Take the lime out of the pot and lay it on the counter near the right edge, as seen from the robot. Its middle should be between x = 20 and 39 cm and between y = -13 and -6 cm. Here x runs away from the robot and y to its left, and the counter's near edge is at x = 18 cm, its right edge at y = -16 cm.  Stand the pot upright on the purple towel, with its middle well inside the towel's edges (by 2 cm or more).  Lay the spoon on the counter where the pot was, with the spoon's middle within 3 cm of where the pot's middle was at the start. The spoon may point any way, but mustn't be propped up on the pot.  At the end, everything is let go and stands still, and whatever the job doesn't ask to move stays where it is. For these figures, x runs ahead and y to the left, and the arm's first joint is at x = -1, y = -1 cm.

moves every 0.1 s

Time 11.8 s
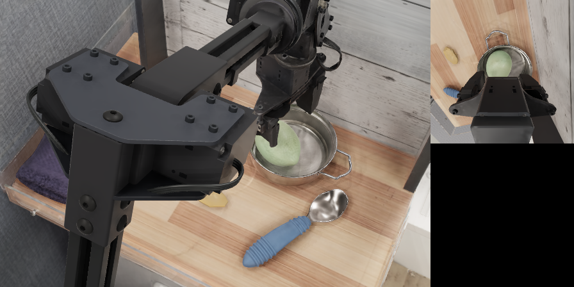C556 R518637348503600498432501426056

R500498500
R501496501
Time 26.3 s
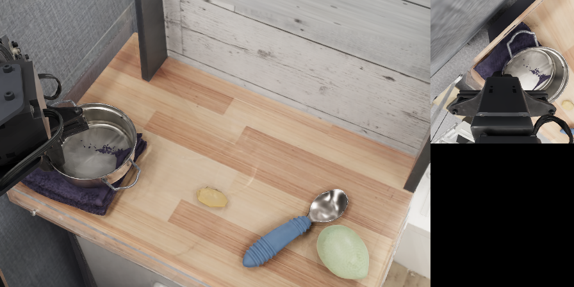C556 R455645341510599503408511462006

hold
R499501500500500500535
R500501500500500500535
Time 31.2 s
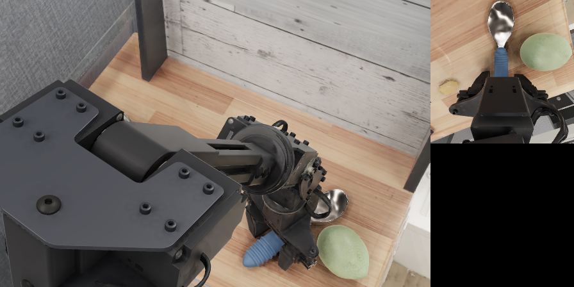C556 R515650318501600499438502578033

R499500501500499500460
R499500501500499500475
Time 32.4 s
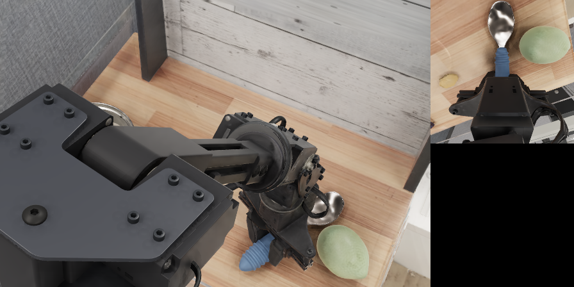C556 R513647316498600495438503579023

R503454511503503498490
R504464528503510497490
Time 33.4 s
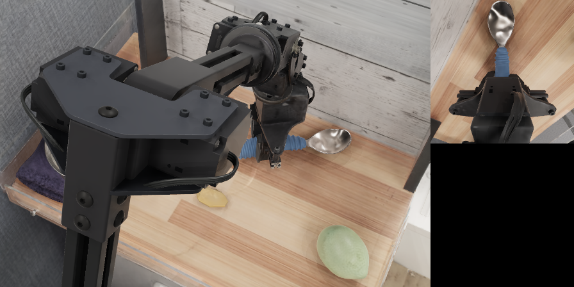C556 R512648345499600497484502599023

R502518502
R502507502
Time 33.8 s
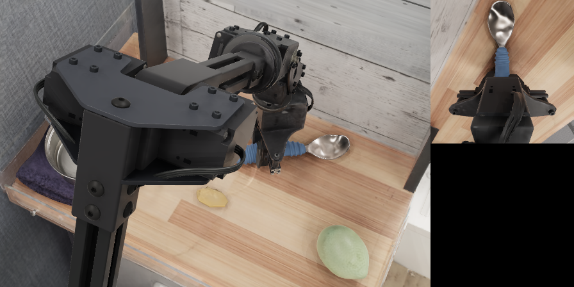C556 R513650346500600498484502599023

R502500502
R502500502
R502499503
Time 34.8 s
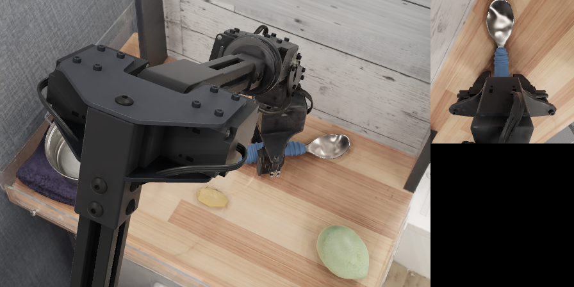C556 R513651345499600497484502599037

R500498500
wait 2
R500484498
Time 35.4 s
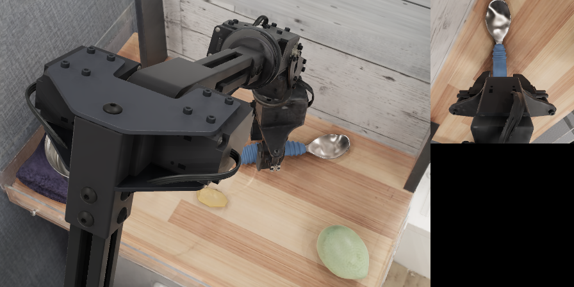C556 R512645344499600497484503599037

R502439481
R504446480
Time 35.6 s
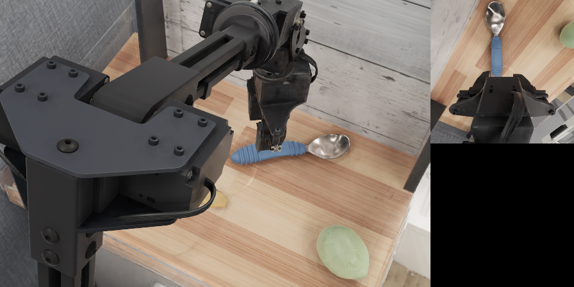C556 R511633343499600499483501599037

R505458480
R504479485
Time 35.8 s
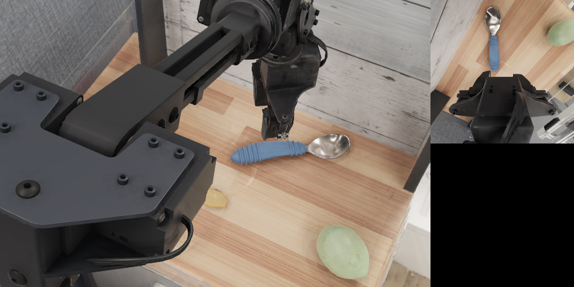C556 R512626341500600501484499599037

R503493491
R501501493
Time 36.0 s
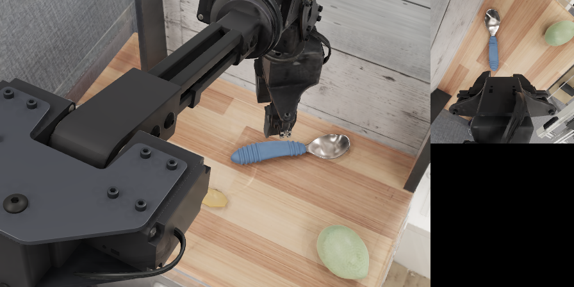C556 R513625340501600502484498599037

R501502494
R501502494
R501502494
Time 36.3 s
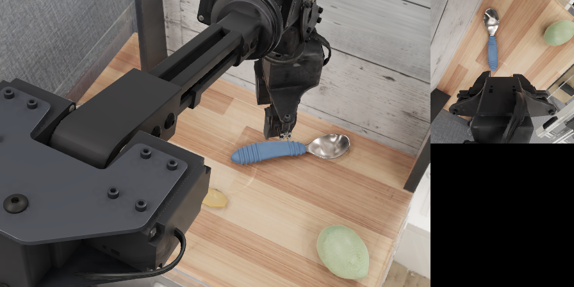C556 R513625340500600501484499599037

R501500496
R501499497
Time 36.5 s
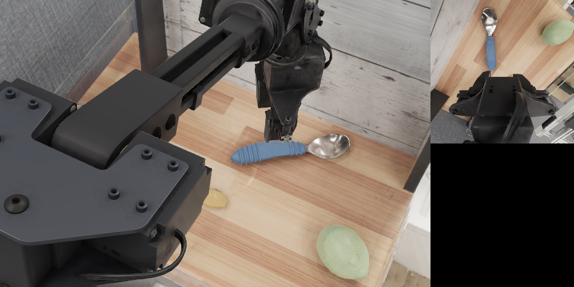C556 R513625339500600500484500599037

hold
hold
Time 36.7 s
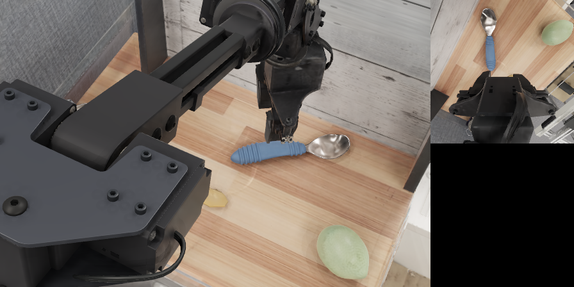C556 R513625339500600500484500599037

hold
hold
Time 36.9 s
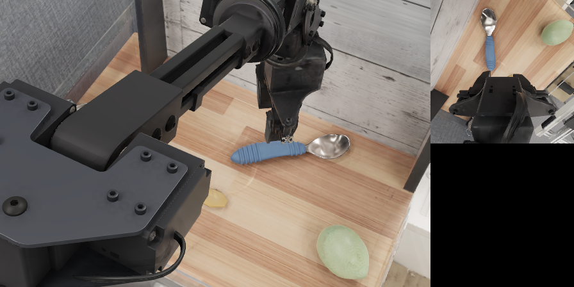C556 R513625339500600500484500599037

hold
hold
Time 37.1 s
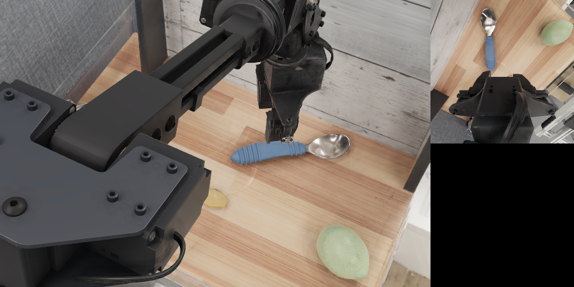C556 R513625339500600500484500599037

hold
hold
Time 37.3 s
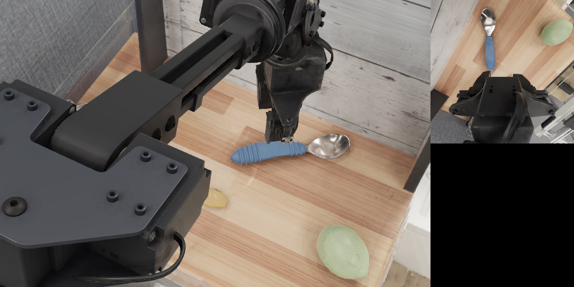C556 R513625339500600500484500599037

hold
hold
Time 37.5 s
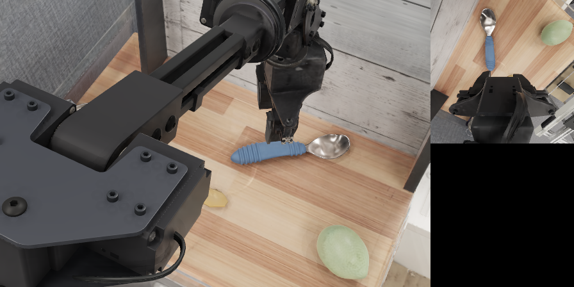C556 R513625339500600500484500599037

hold
hold
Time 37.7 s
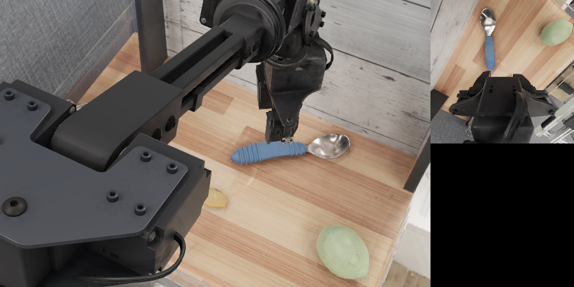C556 R513625339500600500484500599037

done
